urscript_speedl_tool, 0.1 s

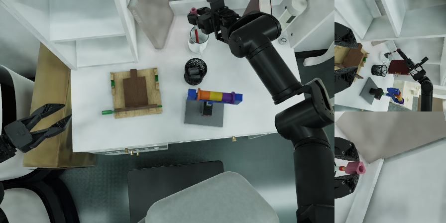R 103 837 563, -36 66 66, 87 -1 49, 25. L -320 738 152, 74 30 60, 63 -1 -78, 36. Camera 1003, 0 98 20, 100 0 0

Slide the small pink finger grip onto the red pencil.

speedl(in_tool([-0.017, -0.001, 0.002, 0.00, 0.00, 0.00]), a=5) # right
rq_move(255) # right
speedl(in_tool([0.000, 0.000, 0.000, 0.00, 0.00, 0.00]), a=5) # left
rq_move(156) # left
